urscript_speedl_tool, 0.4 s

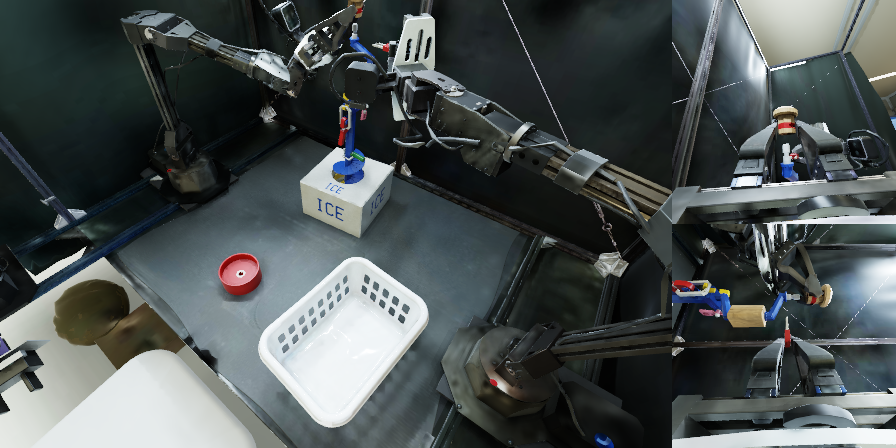R 101 205 611, -22 0 97, 0 -100 0, 7. L 35 156 667, 56 -76 -32, -45 4 -89, 23. Camera 654, 0 73 68, 100 0 0

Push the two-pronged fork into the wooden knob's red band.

speedl(in_tool([0.014, 0.010, 0.018, -0.02, 0.00, -0.05]), a=5) # right
rq_move(255) # right
speedl(in_tool([0.000, 0.000, 0.000, 0.00, 0.00, 0.00]), a=5) # left
rq_move(255) # left
